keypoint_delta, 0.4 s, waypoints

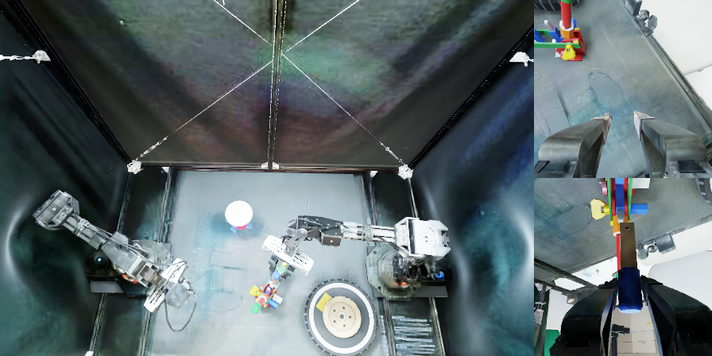R 48 994 153, -26 86 -43, 85 -1 -53, 22. L -223 1016 96, 46 84 -27, -53 1 -85, 22. Camera 1238, 2 90 44, 100 -2 0

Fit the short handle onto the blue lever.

R485524475512498491475500514 L500500500498500496502500504
